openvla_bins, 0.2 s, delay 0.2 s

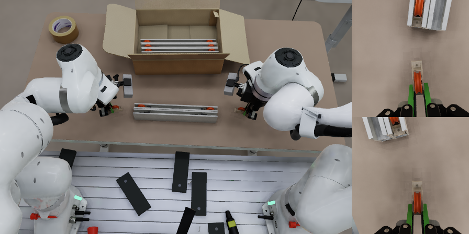R 258 -20 1100, -10 40 91, 26 -87 41, 13. L -238 -29 1099, 11 41 91, 18 89 -42, 14. Camera 1026, 0 -43 -90

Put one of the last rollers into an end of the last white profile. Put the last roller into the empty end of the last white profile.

120 131 126 129 125 122 0 133 129 127 129 131 134 0
